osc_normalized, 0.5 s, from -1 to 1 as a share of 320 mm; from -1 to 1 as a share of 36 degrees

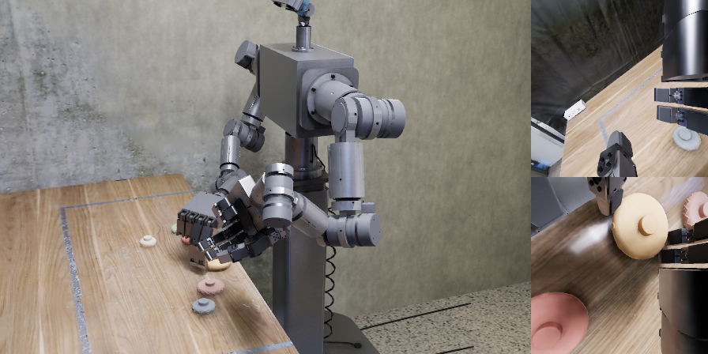R 272 75 30, -2 1 -100, -100 -9 2, 80, tips -104 -29 156, -154 -122 149, -125 -136 152, -51 -80 42, -35 -101 41. L 345 399 205, 90 26 -36, 26 -96 -4, 66, tips -107 46 148, -132 115 147, -110 135 150, -47 84 40, -29 104 39. Base. Head 0 60. Camera 654 1704 878, -29 -89 -34, -95 31 0

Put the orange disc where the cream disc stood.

[0.010, -0.007, 0.321, -0.019, -0.024, -0.002, 0.07, 0.000, 0.000, 0.000, 0.000, 0.000, 0.000, 0.000, 0.000, 0.000, 0.000, 0.000, 0.000, 0.000, 0.000, 0.000, 0.000, 0.000, 0.000, 0.000, 0.000, 0.000, 0.25, 0.000, 0.000, 0.000, 0.000, 0.000, 0.000, 0.000, 0.000, 0.000, 0.000, 0.000, 0.000, 0.000, 0.000, 0.000, 0.000, 0.000, 0.000, 0.000, 0.000]
